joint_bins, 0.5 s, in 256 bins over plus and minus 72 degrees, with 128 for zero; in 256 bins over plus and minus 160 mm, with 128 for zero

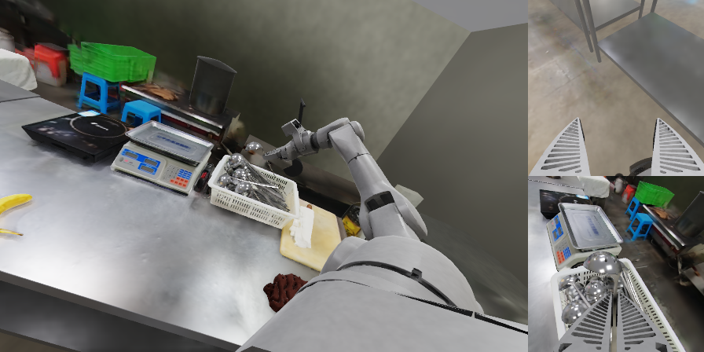R joints -66 -76 41 -78 17 -42 59, 532 -706 287, 70 -4 -71, 24 -92 29, 6. L joints 67 0 0 -102 0 54 1, 447 231 -197, 52 1 -85, 0 -100 -1, 119. Base. Head -48 39. Camera 48 -22 636, 49 -74 -46, -65 -66 37

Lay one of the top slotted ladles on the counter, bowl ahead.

183 115 75 130 170 66 115 0 128 128 128 128 128 128 128 252 128 128 128 128 128
